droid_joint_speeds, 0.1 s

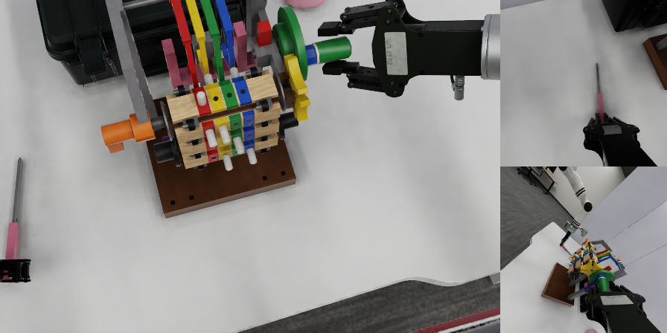R joints 13 91 -111 -72 -55 -47 30, 402 -101 248, 44 82 -37, 64 0 77, 35. L joints -21 -111 87 61 -27 -68 16, 337 308 15, 17 -5 -98, -23 -97 1, 16. Camera 110 69 822, 32 -9 -94, -27 -96 0

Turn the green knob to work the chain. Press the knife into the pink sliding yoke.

[0.00, -0.01, 0.02, 0.00, 0.02, -0.02, 0.01, 0.47, 0.00, 0.09, 0.15, -0.01, -0.11, 0.05, -0.07, 0.76]
